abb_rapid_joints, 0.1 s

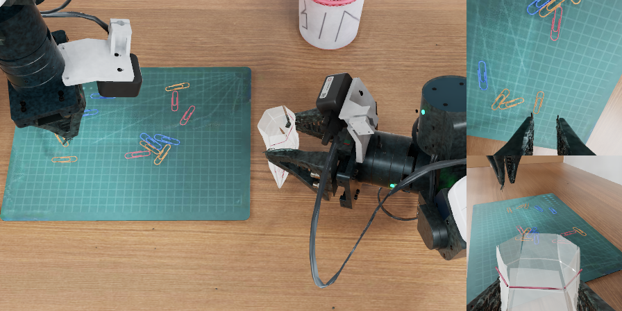R joints 13 123 40 63 -56 -15, 369 -16 70, 32 93 -19, 94 -33 -2, 48. L joints -2 116 91 -66 5 73, 381 225 83, -2 -8 -100, -96 -29 5, 18. Camera -22 7 715, 50 5 -87, 4 -100 -3
T_ROB_R: MoveAbsJ [13.2,122.8,40.2,63.4,-56.0,-14.9], vmax, fine, tool0;
T_ROB_R: g_MoveTo 48.0;
T_ROB_L: MoveAbsJ [-2.0,116.2,91.4,-65.8,5.0,72.5], vmax, fine, tool0;
T_ROB_L: g_MoveTo 17.5;

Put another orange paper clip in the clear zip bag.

T_ROB_R: g_MoveTo 42.8;
T_ROB_L: MoveAbsJ [-0.8,117.3,87.7,-61.0,1.8,81.8], vmax, fine, tool0;
T_ROB_L: g_MoveTo 18.0;
